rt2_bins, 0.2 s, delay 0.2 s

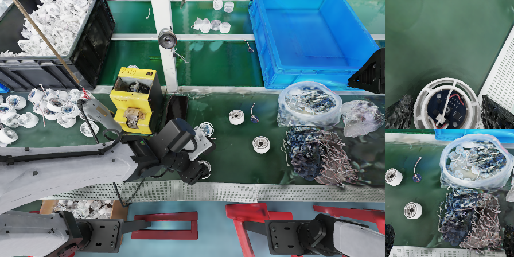R 278 -348 319, 48 2 -88, 2 -100 -1, 94. L 187 -24 38, 4 -62 -78, -80 -49 35, 60. Camera 52 -2 565, 45 1 -89, 1 -100 -1

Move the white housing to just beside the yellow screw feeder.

0 128 128 128 128 128 128 0 128 128 128 128 128 129 141
